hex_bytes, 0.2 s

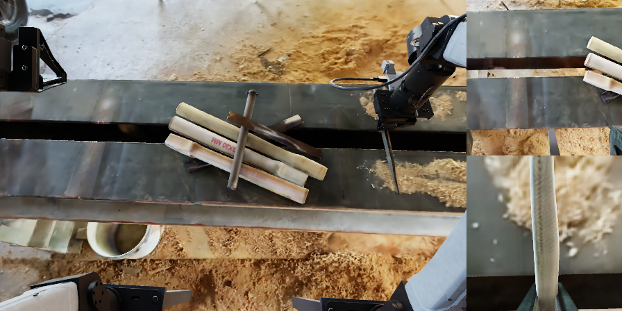R 338 532 336, 1 100 -1, 100 -1 -6, 12. L -281 250 244, 1 88 48, 100 1 -5, 98. Camera 554, -2 90 44, 100 3 0

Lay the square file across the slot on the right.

8018047FD800800800FFF800800800800800800000
